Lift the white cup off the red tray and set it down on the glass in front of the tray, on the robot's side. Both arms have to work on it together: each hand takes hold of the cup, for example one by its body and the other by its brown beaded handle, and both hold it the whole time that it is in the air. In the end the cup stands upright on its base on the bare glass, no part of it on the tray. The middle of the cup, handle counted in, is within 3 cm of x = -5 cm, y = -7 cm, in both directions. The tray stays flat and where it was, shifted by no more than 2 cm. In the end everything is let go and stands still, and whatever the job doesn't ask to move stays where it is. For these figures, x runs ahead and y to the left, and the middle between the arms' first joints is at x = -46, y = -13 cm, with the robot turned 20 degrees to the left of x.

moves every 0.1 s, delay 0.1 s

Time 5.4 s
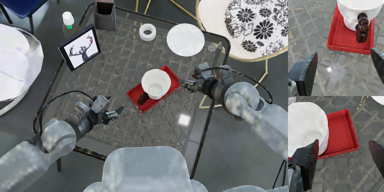C567 R535815400459575552588517544056e632760296 L476818379549565559577500436056e368775279

R492504506497498499500 L513507501498503502500
R493504504497499499495 L511505501499502501495
R493504504497499499495 L509506501498502501495
R493504503 L510505500498502501500e501493518
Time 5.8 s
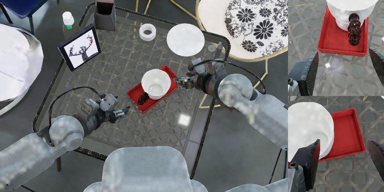C567 R531817402459578548587518545053e631756304 L481820380549568555574500433053e368773288

R496503503498499500500 L507504502499502501500
R495503502e498491510 L508504501
R496502504498500500500 L506504501499501501500
R495503502498499499500 L507504500498501501500e501491515
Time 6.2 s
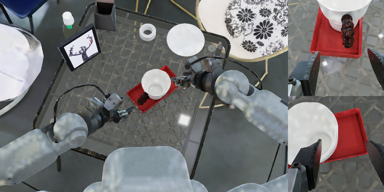C567 R529818403459579545587519546051e629754309 L485822380550569552573499431051e369772294

R496502503 L506503501e500488515
R498501502e499491506 L502502501
Re500491503
hold
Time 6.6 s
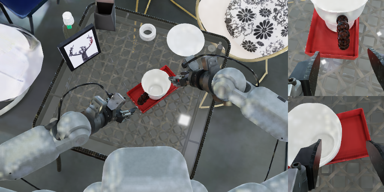C567 R527819404459580544587519546051e629752311 L486823380550570551572499431051e369770297

hold
hold
R498506501 L504504503
R494512502 L508509506
R488521503 L515515509
